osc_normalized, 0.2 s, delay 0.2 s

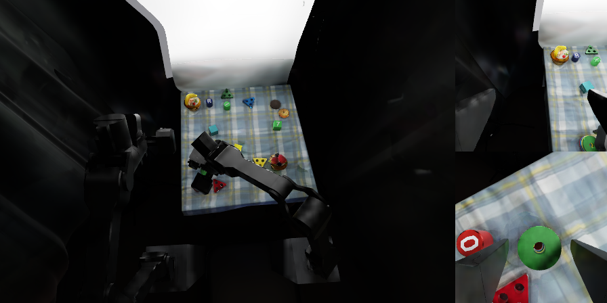R 322 104 46, 19 36 -91, 88 -47 0, 59. L 358 250 291, 76 1 -64, 0 -100 -1, 86. Camera 51 33 875, 38 -1 -93, -5 -100 -1

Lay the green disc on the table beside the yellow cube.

[-0.004, 0.000, -0.010, 0.000, 0.000, 0.000, -0.09, 0.000, 0.000, 0.000, 0.000, 0.000, 0.000, -1.00]
